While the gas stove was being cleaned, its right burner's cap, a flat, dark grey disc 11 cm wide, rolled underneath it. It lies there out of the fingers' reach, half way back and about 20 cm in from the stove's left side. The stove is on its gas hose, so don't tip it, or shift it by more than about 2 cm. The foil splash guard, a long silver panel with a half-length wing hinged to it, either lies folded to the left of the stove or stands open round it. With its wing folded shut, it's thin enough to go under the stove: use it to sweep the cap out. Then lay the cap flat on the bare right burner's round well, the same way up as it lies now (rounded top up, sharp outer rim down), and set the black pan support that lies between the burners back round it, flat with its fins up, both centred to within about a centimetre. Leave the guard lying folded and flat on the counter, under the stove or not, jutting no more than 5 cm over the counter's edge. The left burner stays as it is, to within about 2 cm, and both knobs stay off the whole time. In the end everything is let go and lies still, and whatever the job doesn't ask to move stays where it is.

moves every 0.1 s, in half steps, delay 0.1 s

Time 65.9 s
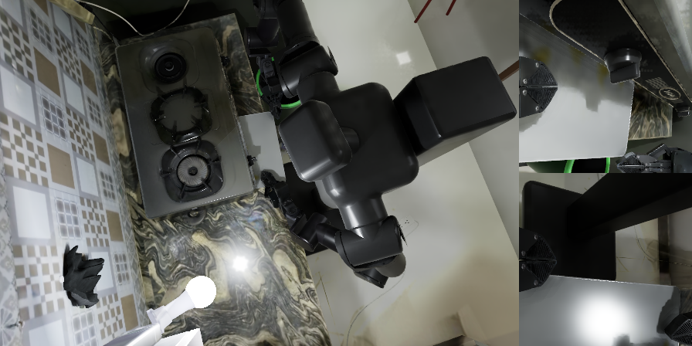C577 R514851397523577440405503468000e512725437 L499848332456549575587503549000e588769246

R463502493499504506500 L511522497497500495500
R465502493499504504500 L511522497497500495500
R464502495499504504500 L511522497497500495500
R464502495499504506500 L513522499495502495500
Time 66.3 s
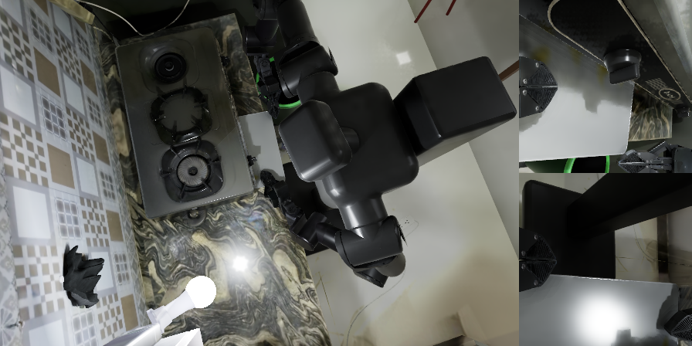C577 R512851397523577440405504468000e512726436 L498848333456549575587504549000e588770246

R466502496499504506500 L513522497495502495500
R468502494499504506500 L513522497496502493500
R468502494 L513522497498500493500
R466502496 L513522499497500495500
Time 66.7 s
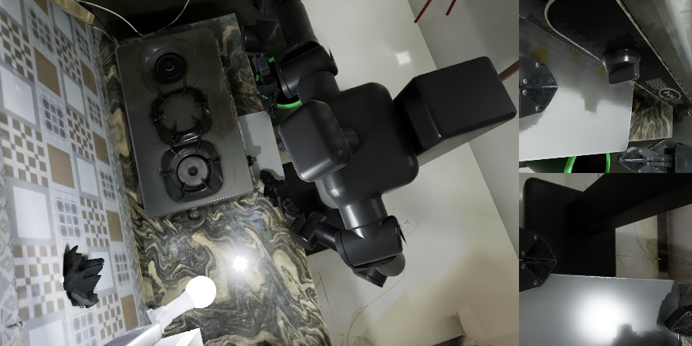C577 R510851398522577440405503468000e512727436 L498848333456549575587504549000e587770247

R466502496 L513522499497500495500
R466500496 L515522499495502495500
R468500494 L515522499495502495500
R468500494 L515522497498502493500
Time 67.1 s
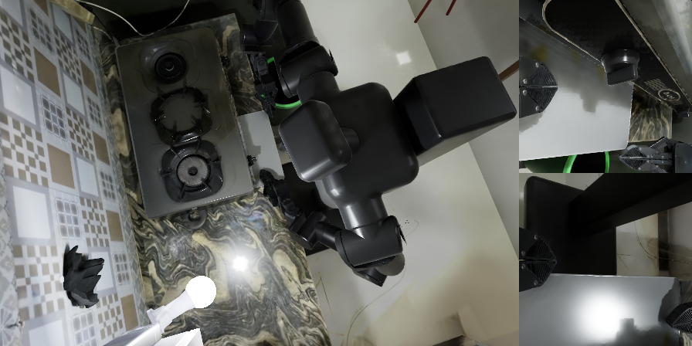C577 R508851398522577440405503468000e512728436 L497848334455549575587504549000e587770247

R473502493 L515522497498502493500
R475502494 L515522496495502495500
R477500492 L515522496495500495500
R479500493 L515522496497500495500
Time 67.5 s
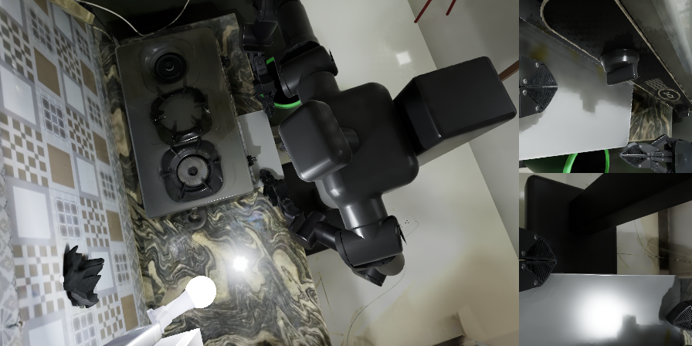C577 R507851399522577440405502469000e512728435 L497848334456549575587504549000e587770247

R479500493 L515522496498500493500
R479500493 L515522496498502493500
R479500493 L515522496495502495500
R479500493 L515522496495500495500
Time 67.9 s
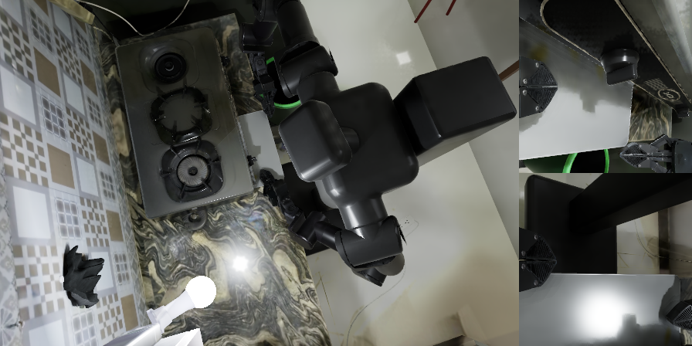C577 R507851399522577440405502469000e512728435 L497848334456549575587504549000e587770247

R479500493 L515522496497500495500
R479500493 L515522496498500493500
R479500493 L515522496498500493500
R479500493 L515522496496502493500
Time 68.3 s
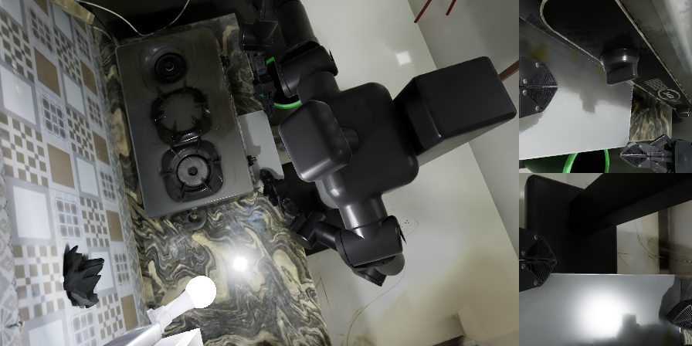C577 R507851399522577440405502469000e512728435 L497848334456549575587504549000e587770247

R480500491 L515522496495502495500
R480500491 L515522496497502495500
R479500493 L515522496497500495500
R479500493 L515522496497500495500
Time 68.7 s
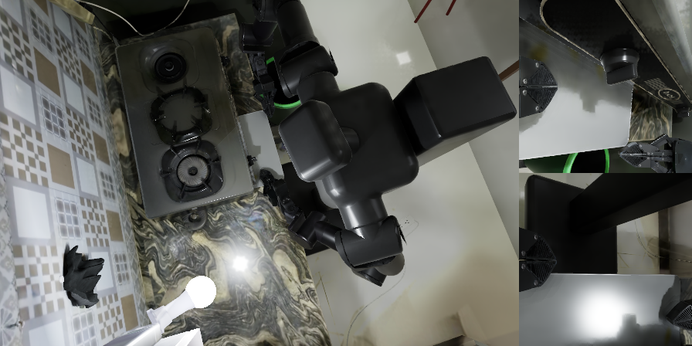C577 R507852399522577440405502469000e512728435 L497848334456549575587504549000e587770247

R480500491 L515522496496500493500
R480500491 L515522496496500493500
R479500493 L515522496497500495500
R479500493 L516522494497502495500
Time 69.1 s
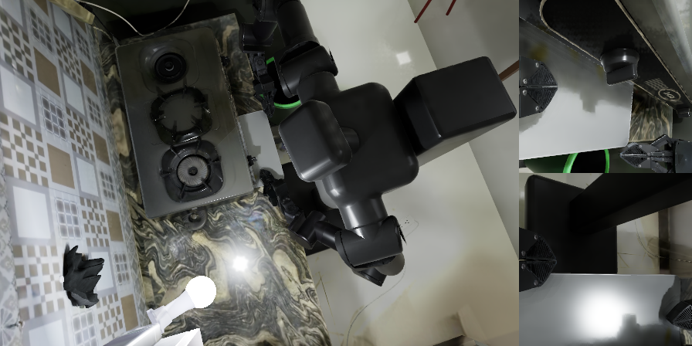C577 R507852399522577440405502469000e512728435 L497848334456549575587504549000e587770247

R480500491 L516522494497502495500
R480500491 L515522496496502493500
R479500493 L516522494496500493500
R479500493 L516522494497500495500
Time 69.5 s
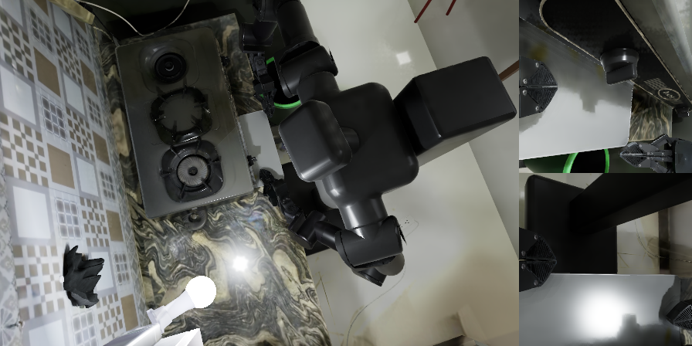C577 R507851399522577440405502469000e512728435 L497848334456549575587504549000e587770247

R480500491 L516522494497500495500
R480500491 L516522494497500495500
R479500493 L516522494496502493500
R479500493 L516522494496502493500
